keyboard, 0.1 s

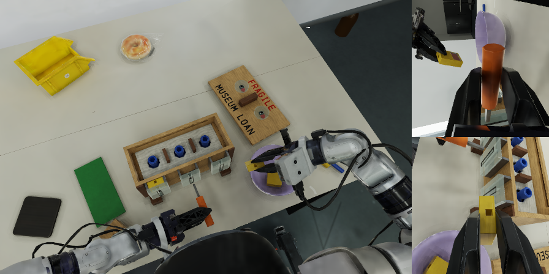R 109 530 182, -81 59 -2, -35 -45 82, 14. L -1 586 93, 88 25 40, -23 97 -10, 16. Camera 688, 0 91 42, 100 0 0

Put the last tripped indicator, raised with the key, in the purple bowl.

R> d15 f15 w2 i2 e4 l3 x14 L> x16
